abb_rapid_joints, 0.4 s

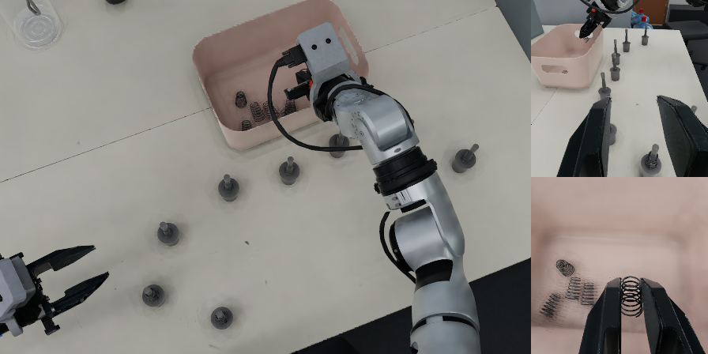R joints -64 -32 12 35 41 60 -4, 464 -176 105, 71 11 -69, 13 -99 -1, 14. L joints -21 67 -1 8 -53 11 -79, 271 162 193, 20 -97 -17, -98 -20 1, 33. Camera 73 17 954, 29 -10 -95, -32 -95 0
T_ROB_R: MoveAbsJ [-63.9,-31.6,12.1,35.3,41.2,60.3,-3.8], vmax, fine, tool0;
T_ROB_R: g_MoveTo 14.4;
T_ROB_L: MoveAbsJ [-20.9,67.3,-0.8,8.4,-53.5,10.8,-79.3], vmax, fine, tool0;
T_ROB_L: g_MoveTo 32.7;

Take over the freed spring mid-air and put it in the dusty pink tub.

T_ROB_R: MoveAbsJ [-66.7,-29.4,13.2,44.1,38.3,56.1,-3.2], vmax, fine, tool0;
T_ROB_R: g_MoveTo 3.0;
T_ROB_L: MoveAbsJ [-19.7,69.7,-2.4,9.3,-56.1,8.8,-78.3], vmax, fine, tool0;
T_ROB_L: g_MoveTo 33.9;
